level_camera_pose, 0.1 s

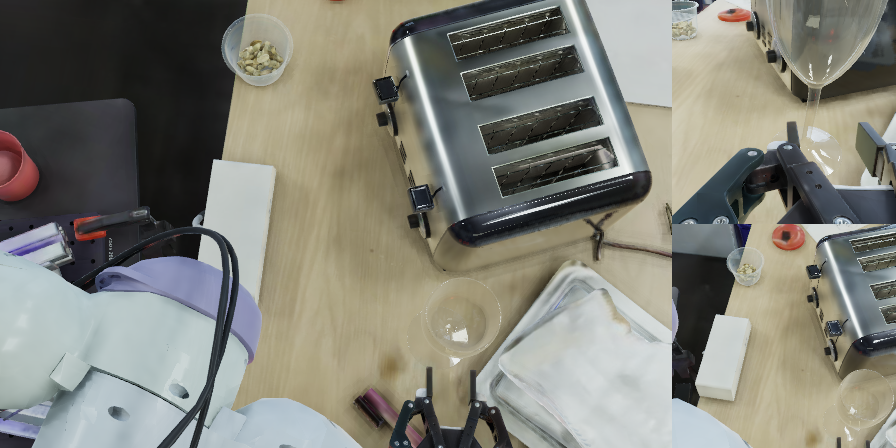R 134 1077 84, 7 31 95, 100 -1 -7, 46. Camera 1153, 0 97 24, 100 0 0
R533769271507531595600499493046

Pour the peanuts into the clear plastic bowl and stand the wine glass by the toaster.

R532768270504531595600500496045
